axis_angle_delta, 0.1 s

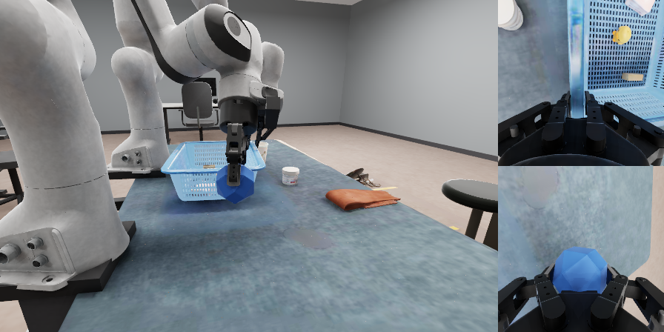R 270 -232 123, -11 -51 -85, -13 -84 52, 67. L 362 203 99, -21 1 -98, -98 3 21, 19. Camera 240 -663 294, 12 95 -30, 99 -13 0

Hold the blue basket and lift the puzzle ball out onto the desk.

right position: -0.2 -3.6 -1.6; rotation: 0.05 -0.17 -0.98 6.5; gripper: 2.7
left gripper: 0.0
